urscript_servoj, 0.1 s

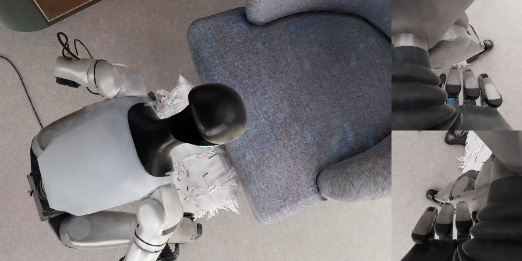R joints -1 -39 10 22 30 -3 8, -44 -187 327, 14 89 -44, -21 46 86, 84, tips -18 -50 141, -18 -158 133, 4 -85 87, 19 -87 83, 34 -91 75. L joints -5 33 -6 28 -28 -8 -10, -21 248 352, 20 -82 -53, 23 57 -79, 84, tips -24 56 135, -23 162 131, 0 94 84, 15 96 80, 30 99 73. Camera 46 -197 1622, 7 22 -97, 95 -31 0
servoj([-0.0118, -0.6766, 0.1719, 0.3855, 0.5316, -0.0480, 0.1340]) # right
rq_move(0) # right
set_thumb([-0.018, -0.050, 0.141]) # right
set_index([-0.018, -0.158, 0.133]) # right
set_middle([0.004, -0.085, 0.087]) # right
set_ring([0.019, -0.087, 0.083]) # right
set_little([0.034, -0.091, 0.075]) # right
servoj([-0.0806, 0.5833, -0.1074, 0.4804, -0.4949, -0.1318, -0.1729]) # left
rq_move(0) # left
set_thumb([-0.024, 0.056, 0.135]) # left
set_index([-0.023, 0.162, 0.131]) # left
set_middle([0.000, 0.094, 0.084]) # left
set_ring([0.015, 0.096, 0.080]) # left
set_little([0.030, 0.099, 0.073]) # left

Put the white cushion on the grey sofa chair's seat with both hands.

servoj([-0.1878, -0.8074, 0.2281, 0.4005, 0.3626, 0.0093, 0.1139]) # right
servoj([-0.2893, 0.6430, -0.1940, 0.6857, -0.2852, -0.1922, -0.1319]) # left
